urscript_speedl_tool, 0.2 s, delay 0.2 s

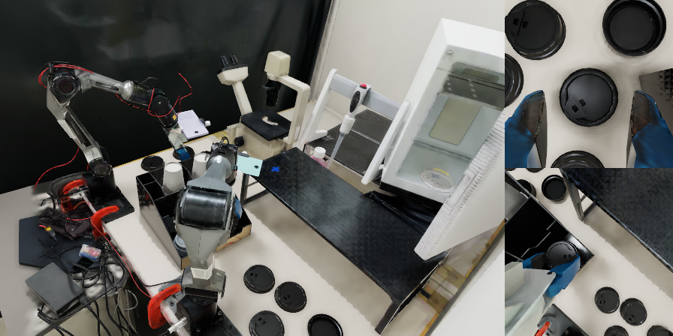R 5 755 773, 8 91 41, 98 0 -18, 72. L -143 793 1033, 36 91 19, 46 0 -89, 95. Camera 847, 7 60 80, 99 -12 0

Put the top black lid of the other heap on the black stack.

speedl(in_tool([0.000, 0.000, 0.000, 0.00, 0.00, 0.00]), a=5) # right
rq_move(130) # right
speedl(in_tool([0.000, 0.000, 0.000, 0.00, 0.00, 0.00]), a=5) # left
rq_move(78) # left
